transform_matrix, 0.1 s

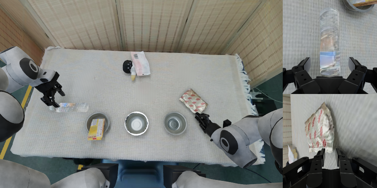R 359 -326 28, 72 34 -60, -55 -25 -80, 23. L 413 471 91, -33 -28 -90, -94 -3 35, 77. Camera 143 7 875, 38 1 -92, 3 -100 1
right matrix: 0.417 -0.552 0.722 0.359 -0.909 -0.248 0.335 -0.326 -0.006 -0.796 -0.605 0.028; gripper: 0.023
left matrix: 0.121 -0.938 -0.326 0.413 -0.960 -0.027 -0.278 0.471 0.252 0.347 -0.904 0.091; gripper: 0.077

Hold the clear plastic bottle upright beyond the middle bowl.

right matrix: 0.415 -0.554 0.722 0.365 -0.910 -0.247 0.333 -0.324 -0.006 -0.795 -0.606 0.026
left matrix: 0.122 -0.939 -0.322 0.406 -0.961 -0.031 -0.275 0.460 0.248 0.343 -0.906 0.073
